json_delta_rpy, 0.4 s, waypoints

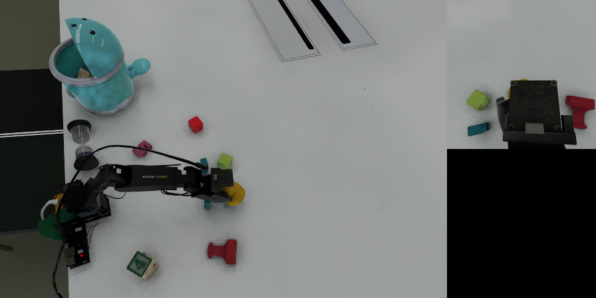R 233 -57 57, 61 -17 -78, -26 -97 1, 37. Camera 148 -200 523, 21 43 -88, 94 -34 6

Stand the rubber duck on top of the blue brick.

{"arm": {"position": {"x": -5.1, "y": -3.0, "z": 4.3}, "rotation": {"roll": 0.3, "pitch": 0.9, "yaw": -1.0}}}
